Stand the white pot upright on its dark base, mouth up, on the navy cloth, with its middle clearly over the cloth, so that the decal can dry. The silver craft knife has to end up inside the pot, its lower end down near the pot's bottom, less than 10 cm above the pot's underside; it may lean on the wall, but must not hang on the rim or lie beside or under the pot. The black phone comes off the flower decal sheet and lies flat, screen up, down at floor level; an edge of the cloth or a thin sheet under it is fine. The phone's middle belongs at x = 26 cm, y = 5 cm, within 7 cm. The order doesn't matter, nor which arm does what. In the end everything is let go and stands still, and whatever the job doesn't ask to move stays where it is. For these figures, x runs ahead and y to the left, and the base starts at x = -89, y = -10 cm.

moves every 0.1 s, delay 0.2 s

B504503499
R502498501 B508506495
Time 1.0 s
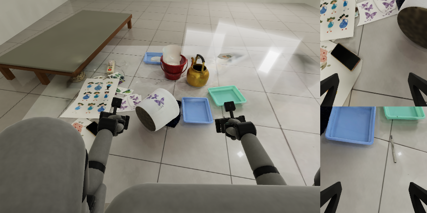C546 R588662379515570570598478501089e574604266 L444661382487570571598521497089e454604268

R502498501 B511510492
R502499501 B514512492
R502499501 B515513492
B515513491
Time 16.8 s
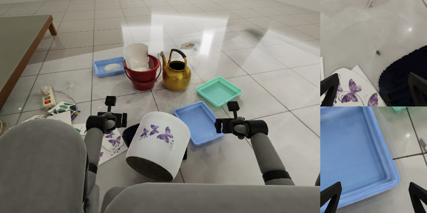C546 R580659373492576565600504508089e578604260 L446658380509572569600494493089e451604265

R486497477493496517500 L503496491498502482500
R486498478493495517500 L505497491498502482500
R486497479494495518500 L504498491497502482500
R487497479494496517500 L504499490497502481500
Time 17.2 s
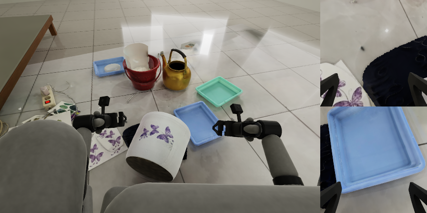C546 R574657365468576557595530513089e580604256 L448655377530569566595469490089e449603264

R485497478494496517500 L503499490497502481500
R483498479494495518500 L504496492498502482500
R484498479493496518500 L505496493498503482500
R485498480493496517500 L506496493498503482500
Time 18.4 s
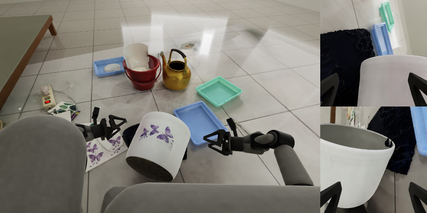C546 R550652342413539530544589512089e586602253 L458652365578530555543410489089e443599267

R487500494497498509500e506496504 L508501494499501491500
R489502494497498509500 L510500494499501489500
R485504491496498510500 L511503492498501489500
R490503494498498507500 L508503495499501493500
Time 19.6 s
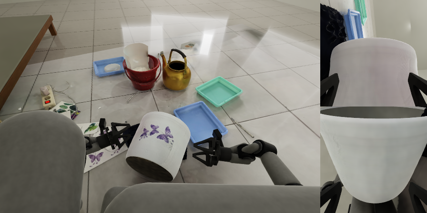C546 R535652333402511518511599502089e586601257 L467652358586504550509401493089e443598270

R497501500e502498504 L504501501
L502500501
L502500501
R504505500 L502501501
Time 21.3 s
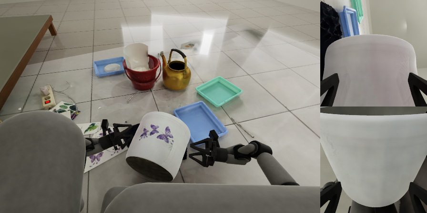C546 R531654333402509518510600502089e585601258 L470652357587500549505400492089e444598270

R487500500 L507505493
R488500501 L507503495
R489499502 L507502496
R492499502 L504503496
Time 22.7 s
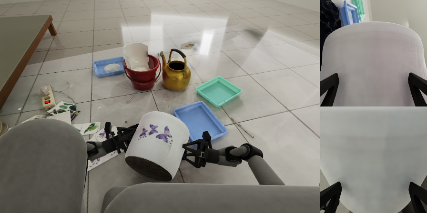C546 R524655333402508520508600502089e581604257 L473654354587502550507401491089e446602264

R492499500 L511503494498502497500
R492499500 L511503494498502498500
R492499500 L511503494498502498500
R492499500 L511503494498502498500
R492499500 L511503494498502498500
R492499500 L511503494498502497500
R492493500 L511497494498502498500
R492487500 L511491494498502498500
R492479501503499500500 L511483494501504496500
R491472501505499501500 L510477495504506494500
R491471502509498501500 L510472496508509493500
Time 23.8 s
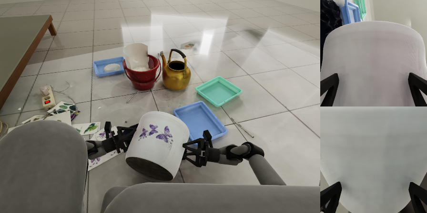C546 R525653334403511520512599502089e581604256 L473653353587504549510401492089e446602263

R493471502511497500500 L512472496510512493500
R492473504513495499500 L512475499513513494500
R491476507515494498500 L511477501515513494500
R490480508515491498500 L509480500515512495500
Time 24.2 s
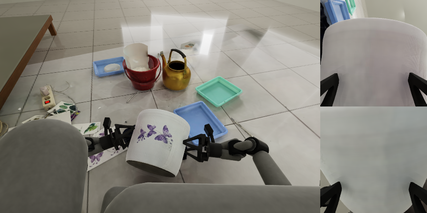C546 R525646334403514518517598513089e583604253 L473645352592497540505402481089e442599264

R491480511516490498500e514488517 L509481501515512496500
R492481515516490498500 L510482503516511497500e494486520
R492484515516490499500 L510485503516510498500e496486519
R490486516515489499500 L508486503516509498500
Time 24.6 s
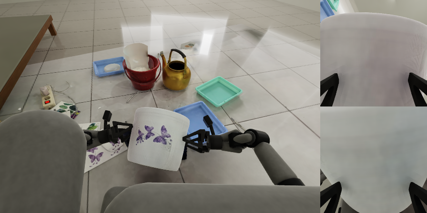C546 R525641338403519512522592534089e588600257 L473641353596491526501408461089e438594270

R490487516515489499500 L508487503517509499500
R491487518516489499500 L511489504517508501500
R492487519516489500500 L512491504516507502500
R491489518516488500500 L511493503516507504500e499493508
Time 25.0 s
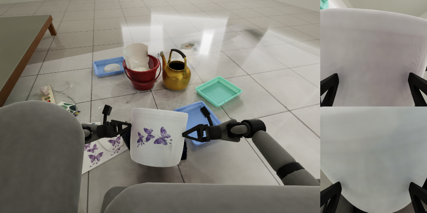C546 R525640345403524503522581554089e591595265 L472639355598491515501419442089e437590276

R488490518516488500500 L509494503516506505500
R485490518516489501500 L507495504516505507500
R485491518516489502500 L507498504515505508500
R486493515516489502500 L508500503515504509500
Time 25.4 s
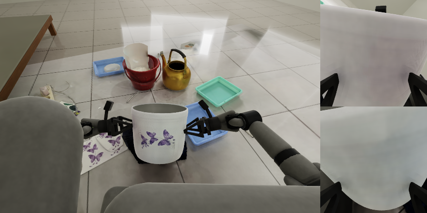C546 R526640352405531495518567572089e590590273 L472638357600498507504433426089e436588278

R485493514516490502500 L507502503515504511500e492495498
R484493512516490503500 L507504501515504512500e490493497
R483494511516491503500 L505504500514503512500
R482495509516492503500 L506504501515503512500
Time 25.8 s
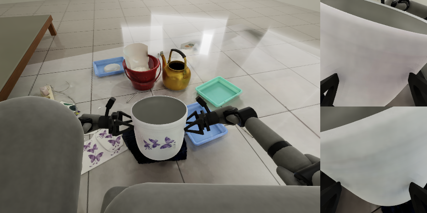C546 R527642358407536492512549586089e587589279 L472640358599513505510451413089e435587278

R483496508516492504500 L507509499514503513500
R484498505515493504500e490500507 L508513498512503512500
R483500501513494504500e492501505 L507515497510503510500e496498497
R483501500509496504500 L507513498507502507500e499499501
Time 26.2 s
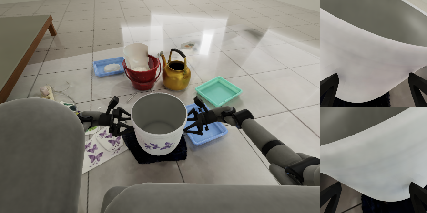C546 R527646362409540493506530595089e584589282 L472642359595530506515472405089e431585275

R483502499506497503500 L507510499505502504500
R482499499504497504500 L507505501504502502500
R484498500503498504500 L509505501
R485499500501498504500 L510505500
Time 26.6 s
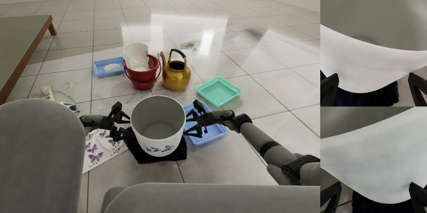C546 R527650362409541494503520598089e582589283 L471648358592539508516481403089e431585275

R484499500501497504500 L509506499
R484497498501497504500 L509505498
R483495499502497504500 L508506497
R483495500502497504500 L507508497
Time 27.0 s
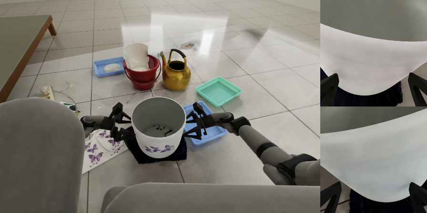C546 R527653362409541495504520598089e580590284 L472650359591539509517483403089e432586276

R484495500501497503500e493497507 L508506497
R484494499501497503500e496497506 L509504496
R485494499501497503500 L508504495
R485494498501498503500 L508504495
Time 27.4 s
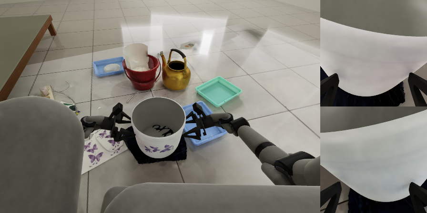C546 R527654362409541495503519598089e579589285 L472651360591539509517483403089e433586277

R485494498501497503500 L508503495
R485494498501497503500 L508503495
R485494498500497503500 L508503495
R485494498500497503500 L509504495
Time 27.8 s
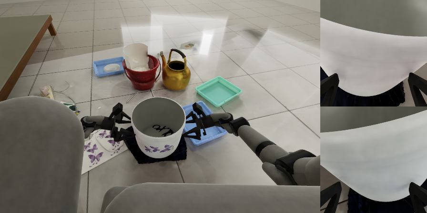C546 R527654362409541495503518598089e579588286 L472651360591539509517483403089e433586277

R485494498500497503500 L508503495
R485494498500497503500 L508503495
R485494498501497503500 L508503495
R485494498501498503500 L508503496
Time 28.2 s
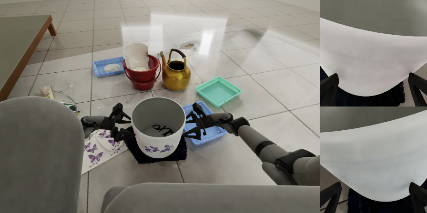C546 R527654362409541495503519598089e579588286 L472651360591539509517483403089e433586277

R485494498501498503500 L508503495
R485492499501497503500 L508503495
R485493499501497503500 L508503495
R485493499501497503500 L508503495
R490493499501497503500 L498502495
R495493499501498503500 L488502494
R501492500500498503500 L475501494499500500500
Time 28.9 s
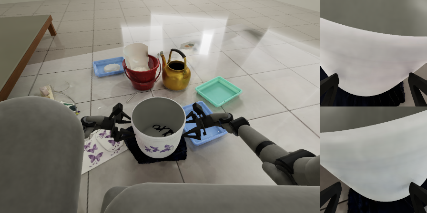C546 R527654362409541495503519598089e579588286 L472651360592539509516483403089e433586277

R507493502500498503500 L463499496499496502500
R509495503 L465498499500495503500
R515495503501501501500 L464498497499490506500
R519495501 L465499494498485508500
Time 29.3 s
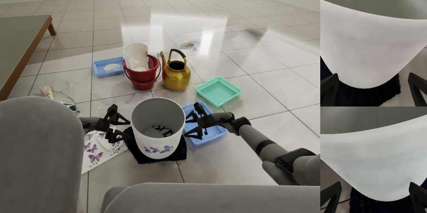C546 R528652362408539493500518598089e580588286 L464651358591540508516482403089e432585276

R529496498500503498500e521494493 L465502492497482511500
R535497495499505496500e531493485 L466505490496481512500e468475472
R538497492500507494500 L473504490496482511500e472473477
R537496492501509494500 L474502492496482511500
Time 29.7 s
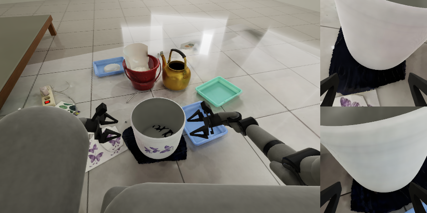C546 R536650362408539495502517598089e584586285 L453648358584549526537485408089e422580267

R535501485499509493500 L474501493496482511500
R534505481498509493500 L475501493496482511500
R533502483498509493500 L474503491496482510500
R531500485499510493500 L475503489496482509500
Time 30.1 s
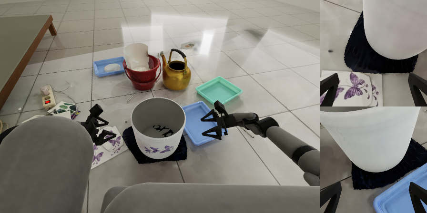C546 R550647359412547507516515598089e598582275 L445648356568560543560488421089e413570259

R529500484499510493500 L474504487495481509500
R529501482498509493500 L473503487494481508500
R529502482498509493500 L471503486495481507500
R527500484499509493500 L470503486495481507500
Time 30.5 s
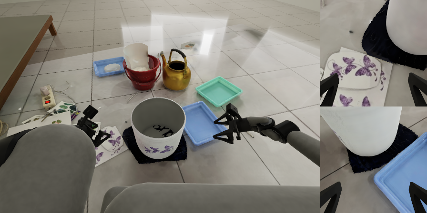C546 R563646355419555520531512594089e609575266 L437648354548568555580493440089e408561256

R526500484499509493500 L470504483495481506500
R527500485498509493500 L470503483495481505500
R526501485498510493500 L467503483495481504500
R526501485498510493500 L467502484496481503500
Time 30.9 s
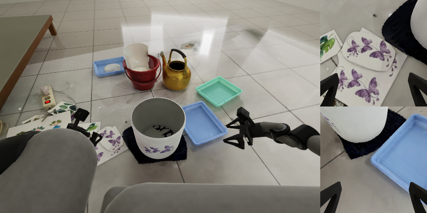C546 R574645350428563530545509589089e616566259 L426648349527575561593496464089e406553256

R523501484498509493495 L467502482496480503500
R523503484497509493495 L467502480496480502500
R520503485496509493493 L467502479496480502500
R520503486496509494500 L465501479496481502500
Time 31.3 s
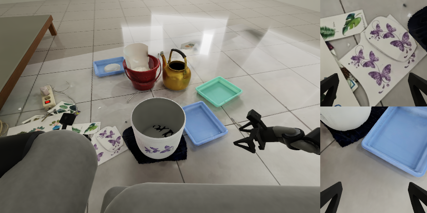C546 R585644346440570539558505581086e620555256 L414650342508578562600497491089e406547257

R517503486496509494492 L467502476496481501500
R516504487496509494495 L467501474497481502500
R507504490497505497500 L476499484498488503500
R506503493497504497493 L479499483498488502500
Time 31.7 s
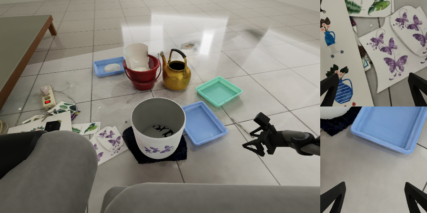C546 R593645341453577543569502573076e622547256 L403652332493582557598496518089e406542257

R507504493496506497492 L477500477498485501500
R505504493497506497495 L479501477497487502500
R503502496497505498491 L482501476498489502500
R502502496496505498491 L482500472499487501500
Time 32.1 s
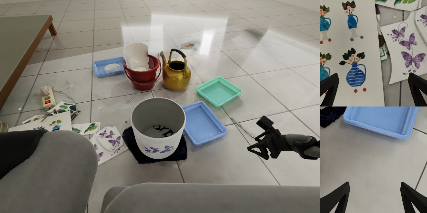C546 R598647338460581543575502566067e622544255 L396653323482584552593497536089e406539257

R503504495496506497495 L483503466497487501500
R501505495496506497491 L488502468498488501500
R500505495496505498491 L490502467499489501500
R500505496496505498495 L490504462498489500500
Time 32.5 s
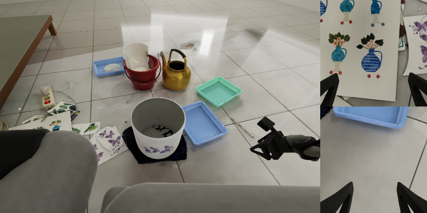C546 R601648336468585542580501560055e622543256 L390654312474585547586498551089e406536257

R498504498498504499500 L492502477499493500500
R496505498498504500492 L495502477499494500500
R497508496497505500492 L496504471499492500500
R498509495496506499500 L496507460498491499500
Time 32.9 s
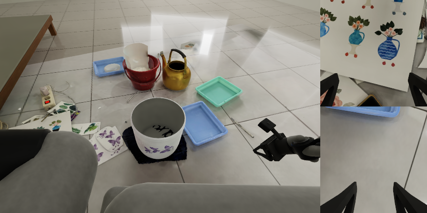C546 R603649334475588540584500554046e622543256 L387656301468585542578499562089e407534256

R497507497497504500500 L497504475499494500500
R497508497498504500496 L497504476499493500500
R500512496498505499500 L497506472500491500500
R502516494497507499500 L498510462499490499500
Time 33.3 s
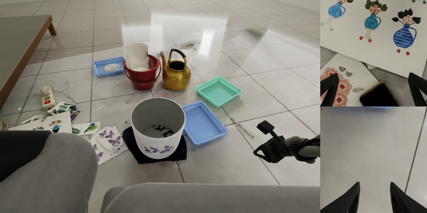C546 R604652333479590538587500549039e622545256 L386658289465586537572499570089e407534255

R499512495497505500500 L498507473498494500500
R497514494497504501500 L499510477499492500500
R498517493498505501500 L497513477500490501500
R499519492498505501500 L499516472499490500500
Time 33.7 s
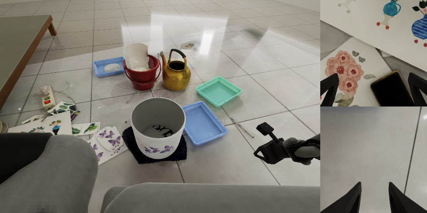C546 R605655332484591538591499542036e621549256 L386661277462586532563499578089e407536254

R497517492498504501500 L501514475499492499500
R497514494498503501500 L499512485500493500500
R496512495498503501500 L498511490499494501500
R497510495498503501500 L500511492499495500500
